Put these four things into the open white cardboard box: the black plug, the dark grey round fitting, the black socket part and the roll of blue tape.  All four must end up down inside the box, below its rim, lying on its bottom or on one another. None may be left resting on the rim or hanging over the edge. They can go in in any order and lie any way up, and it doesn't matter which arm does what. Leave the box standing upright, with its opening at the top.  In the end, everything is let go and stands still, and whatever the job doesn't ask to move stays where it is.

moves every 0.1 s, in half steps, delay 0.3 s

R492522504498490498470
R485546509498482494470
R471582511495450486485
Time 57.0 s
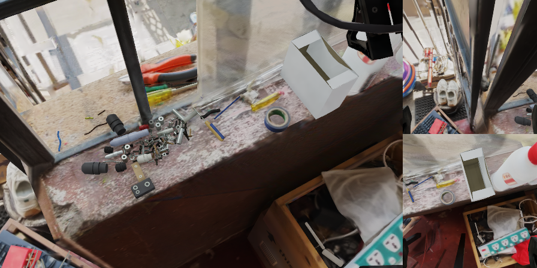C563 R552581325490589545597498525098 L418580295479555581597500525098

R459598512497422478500
R455598516499400474500
R453594520499386474500
R453590526497378472500
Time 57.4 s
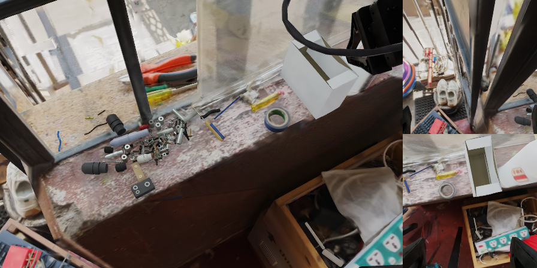C563 R551592325489592538593496537069 L418580295479555581597500525098

R452594528495374472500
R452594528493372472500
R457594526493374472500
R456598530491374472500
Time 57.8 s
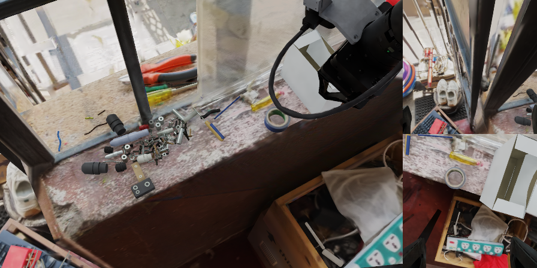C563 R545608327486596525561488578069 L418580295479555581597500525098

R458602532492376470500
R466602528491390472500
R475594527495404476500
R487570519499432484500
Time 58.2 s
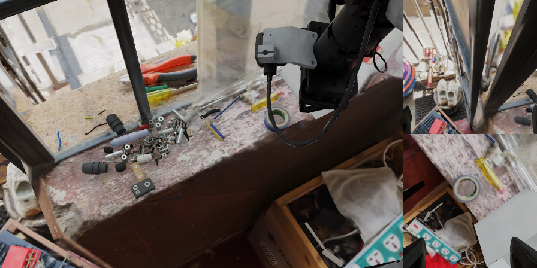C563 R538624332488599511503490599069 L418580295479555581597500525098

R495554510499454490500
R500534498498474494500
R500520494496484496500
R501512490494490496500
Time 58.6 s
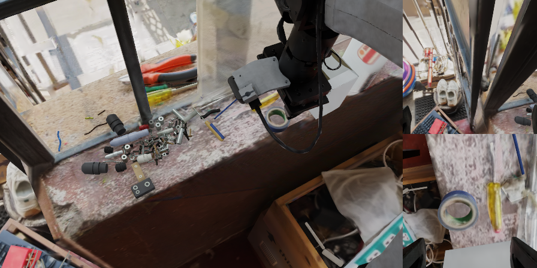C563 R534639337496600505460494591069 L418580295479555581597500525098

R499510486492494498500
R499510484492494498500
R499510484492496498500
R499510484492496498500
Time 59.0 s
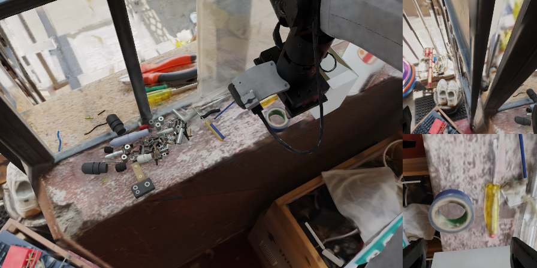C563 R534641338497600507453493588069 L418580295479555581597500525098

R501508486492498498500
R503504488494500498500
R503502490
R502500494
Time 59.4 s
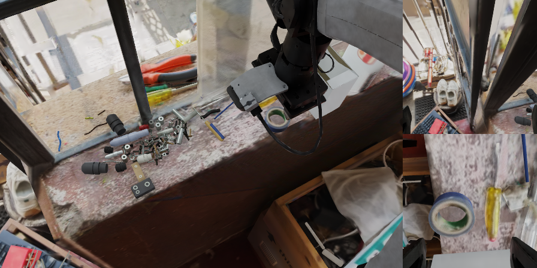C563 R533642338498600506452494587069 L418580295479555581597500525098

R500500496
hold
hold
hold
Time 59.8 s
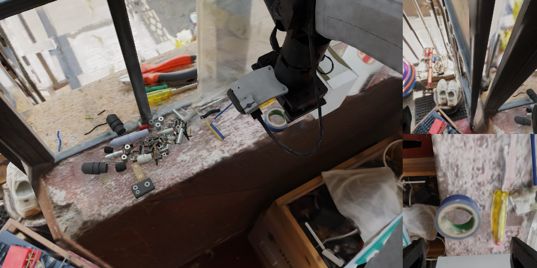C563 R533642337498600503451496587069 L418580295479555581597500525098

hold
R502506494500500500495
R505516486500500500495
R503522490502500502494
R500520502506500502500
R495514516510500505500
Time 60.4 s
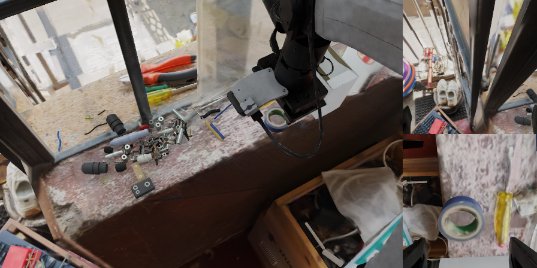C563 R534643335499600502451498587066 L418580295479555581597500525098

R495514520510500505500
R495518518510500503500
R495522516508500502500
R495516516506500502500
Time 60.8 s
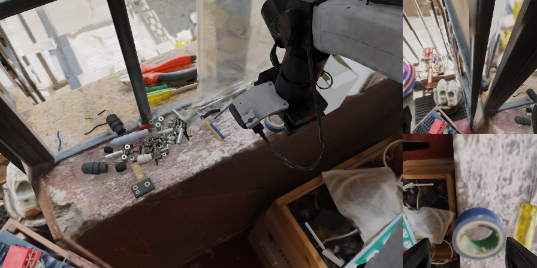C563 R535648332500600500451500587061 L418580295479555581597500525098

R497514512
R497512510504500502495
R497506510504500502495
R497504512504500502490
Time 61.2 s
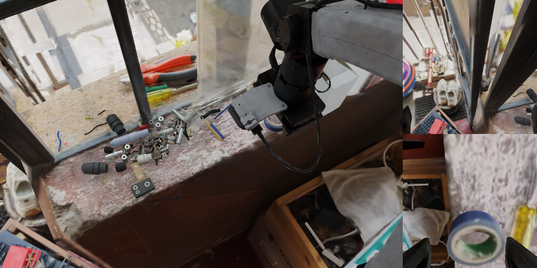C563 R534650333499600502451498587061 L418580295479555581597500525098

R497502510504500502490
R498502508502500502490
R498502506502500502490
R500502504500500500490
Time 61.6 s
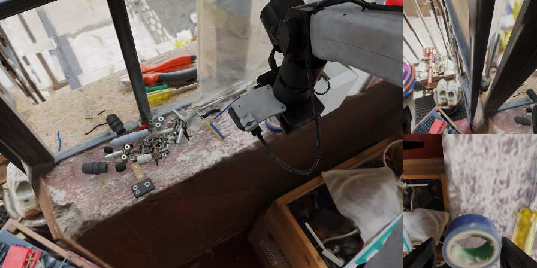C563 R534651333499600502451497587051 L418580295479555581597500525098

R500502502500500500490
R500502502500500500495
R500502502500500500495
R498502502500500500495
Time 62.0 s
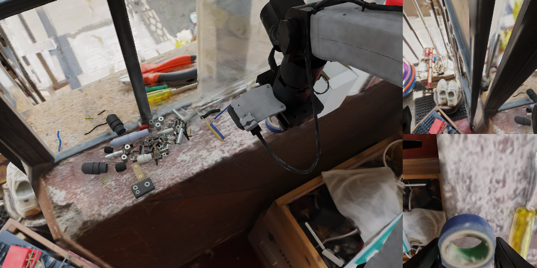C563 R534651334499600503451496587044 L418580295479555581597500525098

R498502502500500500505
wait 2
R500484502
R500466502
R500438502
R500412500502500502500
R502378498508500504500
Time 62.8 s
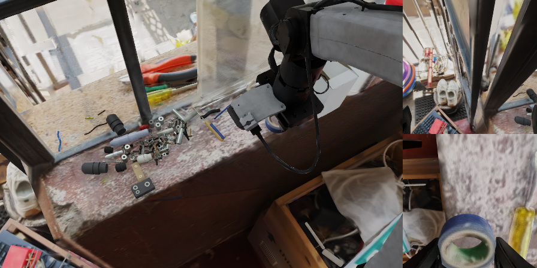C563 R534650334499600503451496587044 L418580295479555581597500525098

R504350494512500507500
R512346501514500509500
R522356507512500509500
R550386507506500506500
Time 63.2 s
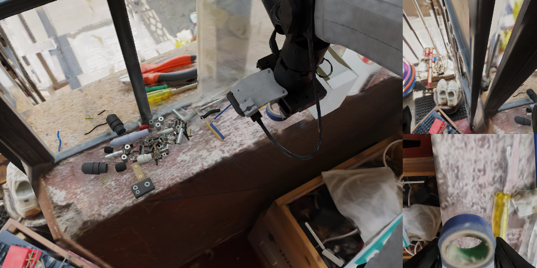C563 R533638337498600506451493587045 L418580295479555581597500525098

R572406506
R569434514
R557456523498496502500
R541502526494494504500
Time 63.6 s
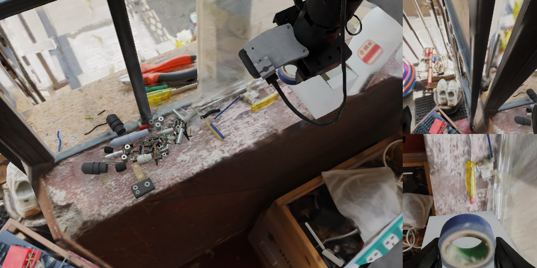C563 R537621342494599514452485587044 L418580295479555581597500525098

R537534526494494504500
R531534520496494504500
R521524519
R509506511504496502500
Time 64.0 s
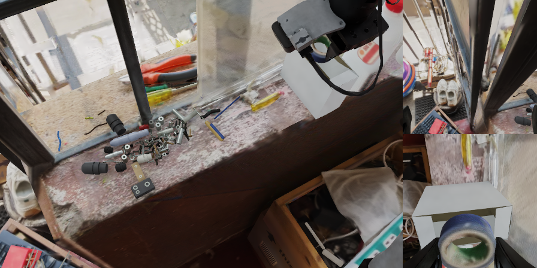C563 R547617348494599513453485587045 L418580295479555581597500525098

hold
R500494498
R500494494
R500494494
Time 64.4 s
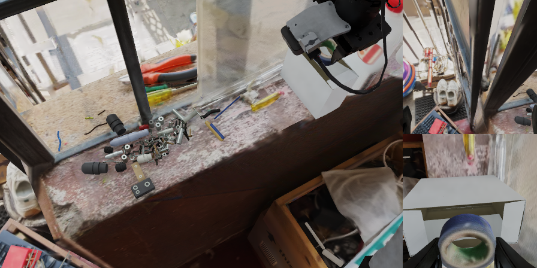C563 R551622351494599512451486586045 L418580295479555581597500525098

R500494494
R502492496
R502492496
R500492496
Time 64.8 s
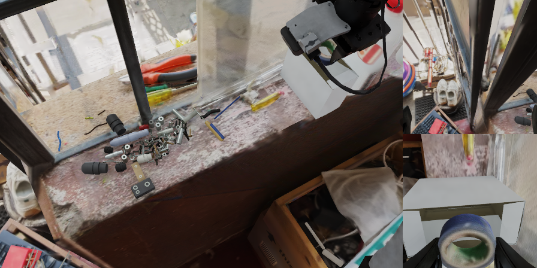C563 R551623352493599512451486586045 L418580295479555581597500525098

R500492496
R500492496
R500492496
R500492498
R500496498
hold
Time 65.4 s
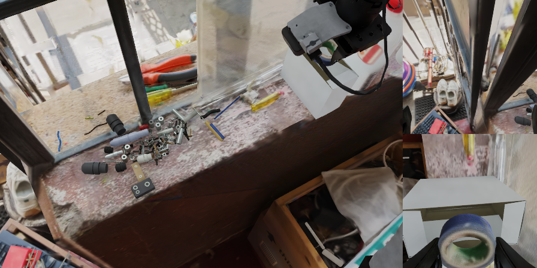C563 R551623351493599512451486586045 L418580295479555581597500525098

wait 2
R502506500
R504514502
R504522504
R504524508
R499530514
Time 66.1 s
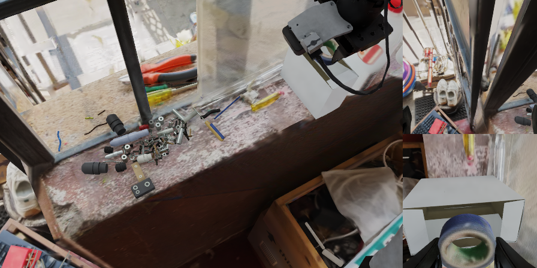C563 R551622351493599512451486586045 L418580295479555581597500525098

R499536518
R497544520
R497550520
R497552522
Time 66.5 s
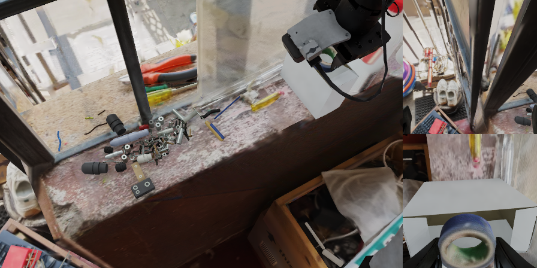C563 R551626350493599511451487586045 L418580295479555581597500525098

R495556524
R495556524
R495558522
R495546520
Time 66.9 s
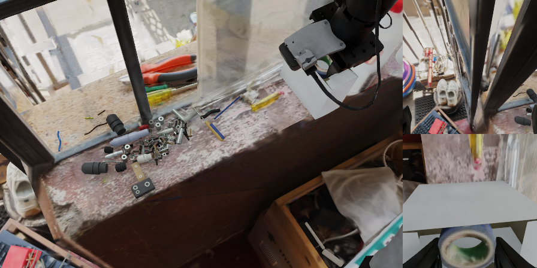C563 R551631351493599512451486586045 L418580295479555581597500525098

R495534516
R495524514500502500514
R495524510500502500507
R496524508
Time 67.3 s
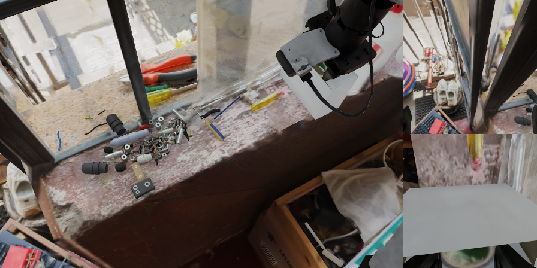C563 R551636352493599513451485586045 L418580295479555581597500525098

R496524506
R496518506
R498514504
R500506502
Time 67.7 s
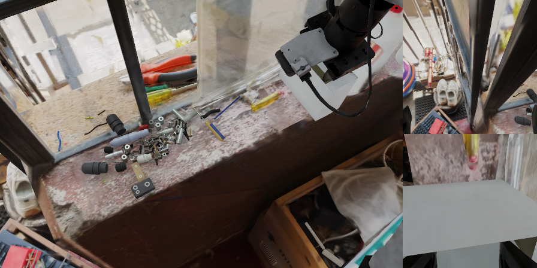C563 R551637353493599514451484586052 L418580295479555581597500525098

hold
hold
hold
hold
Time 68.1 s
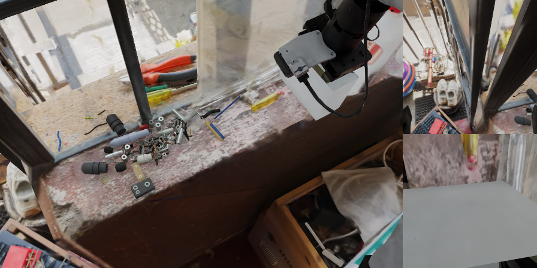C563 R551639353493599513452485587052 L418580295479555581597500525098

R502482498
R502462494
R504442492
R504422492
R505412488502498500511
R503408482502498500511
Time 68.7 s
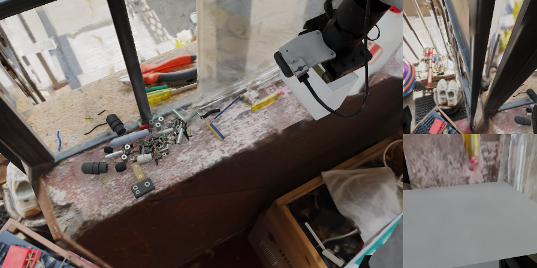C563 R551638353493599512453486587052 L418580295479555581597500525098

R494398460500506500507
R485392441500516500500
R457420410498536500500
R434452388496550500500
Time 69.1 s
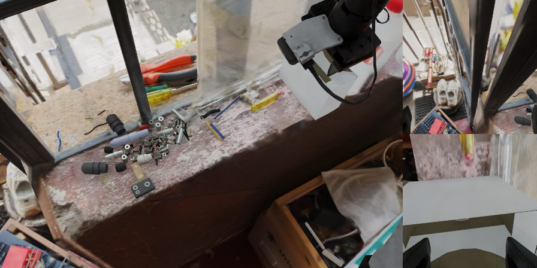C563 R551629353493599512453486587062 L418580295479555581597500525098

R404496375492570502500
R396522378490588501500
R389534396492608500500
R384536412496620500500
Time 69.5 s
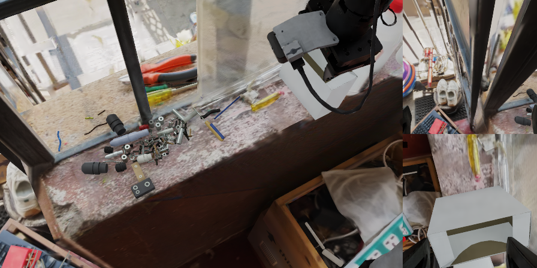C563 R543620340493599512466486593063 L418580295479555581597500525098

R378534428498628500500
R373532433500632502500
R365534443500630502500
R359540447498626502500
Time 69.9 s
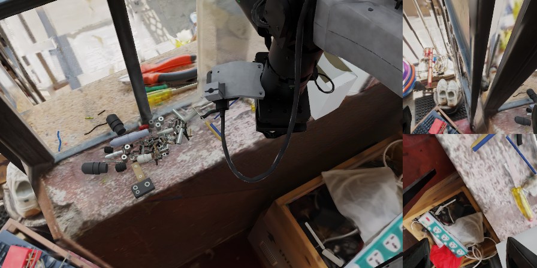C563 R523628320499600504507496600063 L418580295479555581597500525098

R352536458500614502500
R343524470504604506500
R359518479506578508500
R377518480504556508500
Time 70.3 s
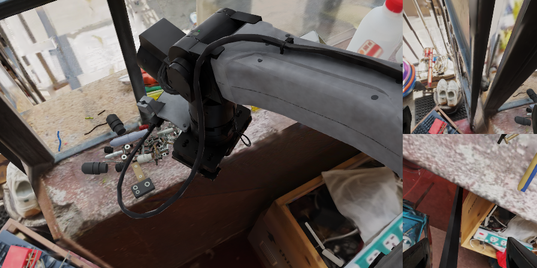C563 R501636307504600499558498582063 L418580295479555581597500525098

R417516486504536506500
R440512493504522506500
R466502500504514506500
R476492507506508506500
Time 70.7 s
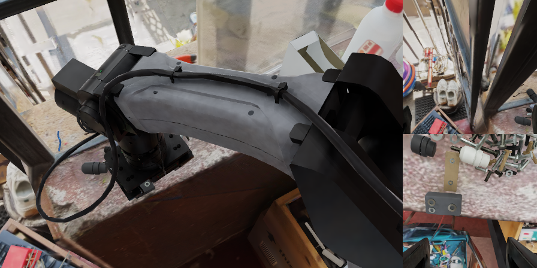C563 R480642302503600499582498557063 L418580295479555581597500525098

R482488509506504506500
R484486507506502506500
R484486507506500504500
R484486507504498504500
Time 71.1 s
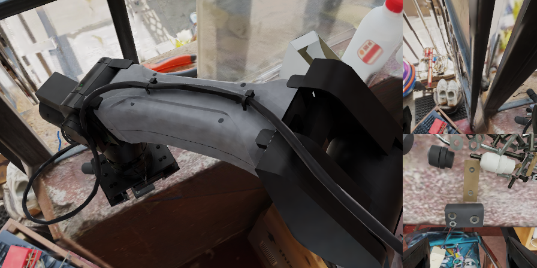C563 R476645301503600498586499551063 L418580295479555581597500525098

R486488505504498504500
R494494504
hold
hold
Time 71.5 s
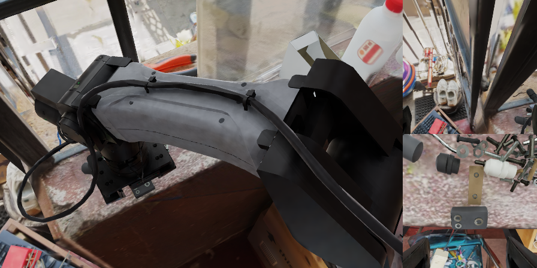C563 R473643301500600499586501550063 L418580295479555581597500525098

hold
R504512502
R508524504500502498500
R508534504
R510542503
R508542502
R508540502
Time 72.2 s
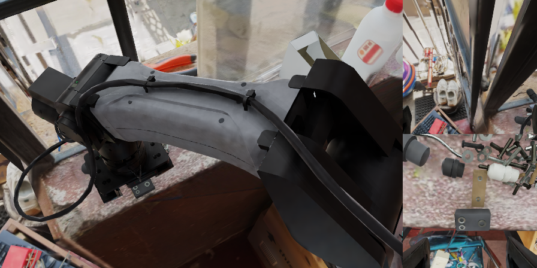C563 R473644302499600499586501550063 L418580295479555581597500525098

R506536504
R508536502
R506528502
R508520502
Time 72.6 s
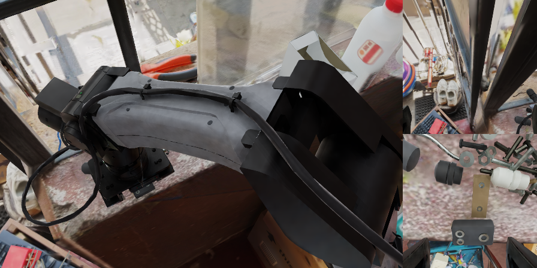C563 R473649301500600499586500550063 L418580295479555581597500525098

R508514502502502500495
R510512503500502498495
R510510501500502498490
R508506502500502498490
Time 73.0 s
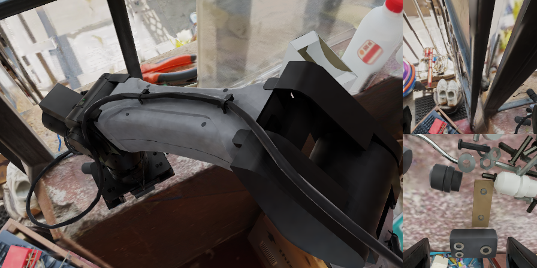C563 R473652302500600499586501550062 L418580295479555581597500525098

R508506500500502498490
R508504500500502498490
R506502500500502500490
R502500502500502500490
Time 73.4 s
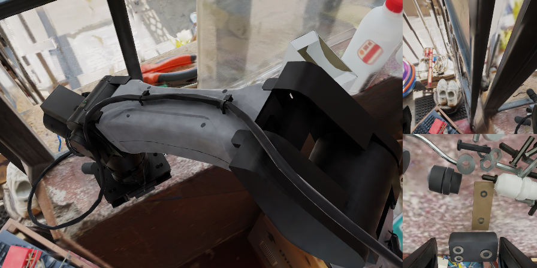C563 R473653301500600500586500550048 L418580295479555581597500525098

R498498502500500500490
R498496500500500502490
R498496502500500502495
R498496502500500502495
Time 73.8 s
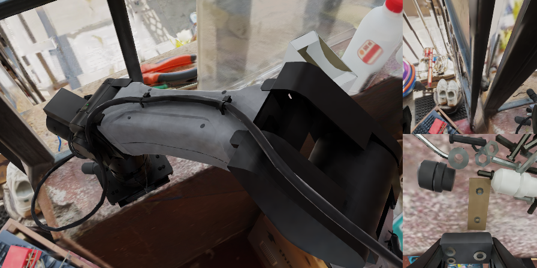C563 R474654301501600499587500550036 L418580295479555581597500525098

R496496500500500502495
R498496500500500500505
R498496500
R498496500
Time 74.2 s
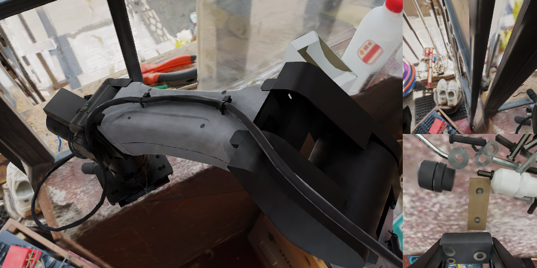C563 R474654301501600499587500550036 L418580295479555581597500525098

R498496500
R498496502
R498496502
hold
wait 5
